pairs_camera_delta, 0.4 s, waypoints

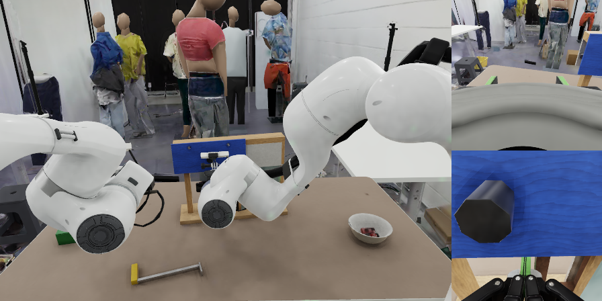R -32 102 977, -5 -11 99, 100 -6 4, 0. L -267 76 785, -22 -16 96, 97 -12 20, 88. Camera 581, -4 -93 -37

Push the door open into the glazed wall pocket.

R: position x=+40 y=-3 z=+3 rotation rx=-0.2 ry=-0.2 rz=+0.2 | L: position x=+0 y=-1 z=+0 rotation rx=+0.0 ry=+0.0 rz=-0.1
